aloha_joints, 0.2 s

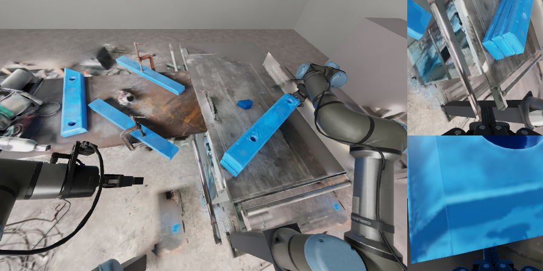R joints -114 -157 -28 -102 110 -143, 711 -745 35, -12 45 -88, 91 40 8, 1. L joints -69 -60 -136 -93 44 46, 300 140 236, 6 -76 -65, -33 -63 71, 0. Camera 149 9 705, 52 -18 -84, -19 -98 9
[-1.211, -1.041, -2.372, -1.624, 0.774, 0.806, 0.00, -1.996, -2.748, -0.491, -1.784, 1.912, -2.489, 0.01]

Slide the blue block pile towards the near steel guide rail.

[-1.238, -1.065, -2.401, -1.590, 0.740, 0.805, 0.00, -1.993, -2.742, -0.504, -1.783, 1.913, -2.489, 0.00]
